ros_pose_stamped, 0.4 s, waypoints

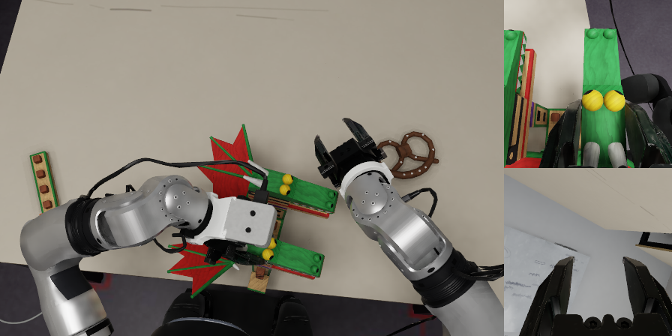R 362 -121 281, 78 29 -55, -53 77 -35, 40. L 196 -37 252, -15 -69 -71, -98 18 3, 32. Camera 99 -30 919, 30 3 -95, 9 -100 0
right_pose: {position: {x: 0.3624, y: -0.1209, z: 0.2810}, orientation: {x: -0.337, y: 0.813, z: -0.016, w: 0.474}}
right_gripper: {position: 0.0397}
left_pose: {position: {x: 0.1962, y: -0.0375, z: 0.2524}, orientation: {x: 0.597, y: -0.707, z: 0.233, w: 0.300}}
left_gripper: {position: 0.0315}

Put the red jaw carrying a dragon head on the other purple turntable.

right_pose: {position: {x: 0.3621, y: -0.1210, z: 0.2810}, orientation: {x: -0.335, y: 0.815, z: -0.017, w: 0.473}}
right_gripper: {position: 0.0404}
left_pose: {position: {x: 0.1960, y: -0.0355, z: 0.2384}, orientation: {x: 0.607, y: -0.705, z: 0.217, w: 0.296}}
left_gripper: {position: 0.0001}
